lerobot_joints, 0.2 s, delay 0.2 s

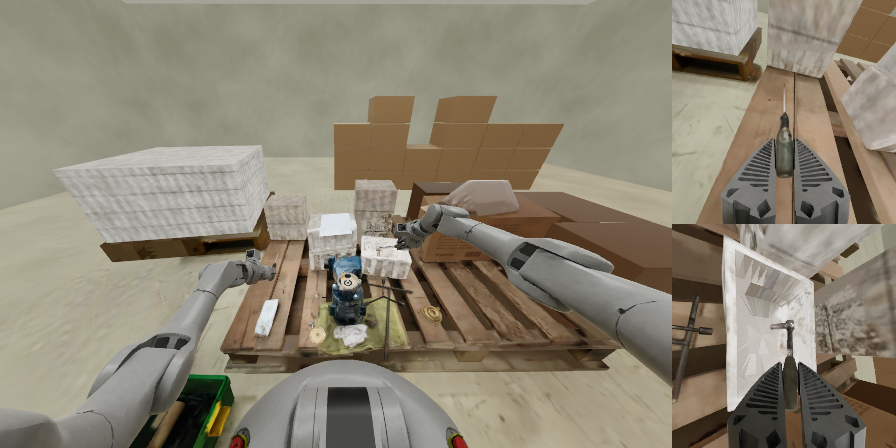R joints 11 -35 -62 -51 -14 -11 46, 797 -292 144, 58 11 -81, 82 -11 57, 26. L joints 26 22 4 -65 -32 45 0, 731 350 27, 72 -5 -70, 11 -98 18, 32. Base. Camera 36 26 707, 87 0 -50, 0 -100 0
{"right_j1.pos": 11.3, "right_j2.pos": -35.3, "right_j3.pos": -61.9, "right_j4.pos": -50.8, "right_j5.pos": -13.7, "right_j6.pos": -11.3, "right_j7.pos": 46.0, "right_grip.pos": 21, "left_j1.pos": 25.6, "left_j2.pos": 21.8, "left_j3.pos": 3.7, "left_j4.pos": -65.0, "left_j5.pos": -32.1, "left_j6.pos": 44.7, "left_j7.pos": 0.4, "left_grip.pos": 27, "forward.pos": 0.0, "left.pos": 0.0, "turn_left.pos": 0.0}

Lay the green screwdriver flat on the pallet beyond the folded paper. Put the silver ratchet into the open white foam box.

{"right_j1.pos": 10.9, "right_j2.pos": -34.8, "right_j3.pos": -62.0, "right_j4.pos": -49.7, "right_j5.pos": -13.7, "right_j6.pos": -10.7, "right_j7.pos": 45.3, "right_grip.pos": 13, "left_j1.pos": 25.3, "left_j2.pos": 21.7, "left_j3.pos": 3.9, "left_j4.pos": -64.2, "left_j5.pos": -31.9, "left_j6.pos": 44.1, "left_j7.pos": 0.1, "left_grip.pos": 18, "forward.pos": -0.1, "left.pos": 0.0, "turn_left.pos": 0.0}
